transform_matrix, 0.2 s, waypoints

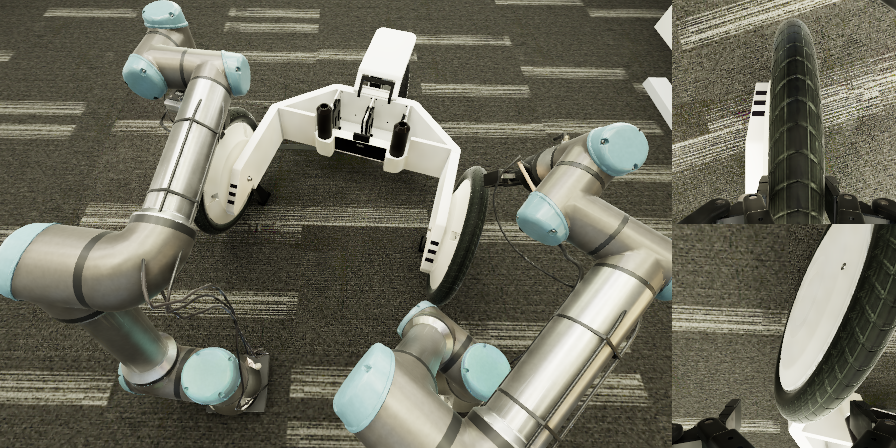R 377 -365 431, 46 3 -89, -3 100 2, 88. L 591 358 384, 0 -1 -100, 32 95 -1, 46. Camera -104 37 1076, 50 -1 -86, -1 -100 1
right matrix: -0.885 -0.028 0.465 0.377 -0.015 0.999 0.032 -0.365 -0.465 0.021 -0.885 0.431; gripper: 0.088
left matrix: -0.947 0.321 -0.005 0.591 0.321 0.947 -0.013 0.358 0.000 -0.014 -1.000 0.384; gripper: 0.046

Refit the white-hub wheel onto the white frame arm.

left matrix: -0.948 0.319 -0.004 0.590 0.319 0.948 -0.006 0.357 0.002 -0.007 -1.000 0.384; gripper: 0.080
